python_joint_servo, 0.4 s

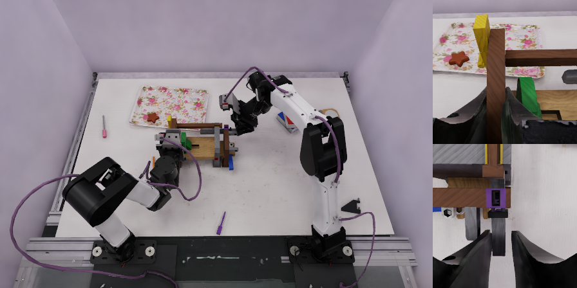R joints 22 125 110 -60 -38 -62, 398 -57 106, -4 64 -77, 100 1 -4, 20. L joints -39 94 19 76 -40 1, 350 162 126, 100 1 1, 1 -100 -1, 14. Camera -189 24 952, 53 -1 -85, 0 -100 0
right.servo_j([0.392, 2.178, 1.912, -1.054, -0.662, -1.090])
right.gripper.move(0.020)
left.servo_j([-0.686, 1.636, 0.329, 1.320, -0.696, 0.025])
left.gripper.move(0.014)

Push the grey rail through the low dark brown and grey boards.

right.servo_j([0.392, 2.164, 1.899, -1.047, -0.650, -1.094])
left.servo_j([-0.691, 1.639, 0.333, 1.319, -0.725, 0.026])
left.gripper.move(0.000)
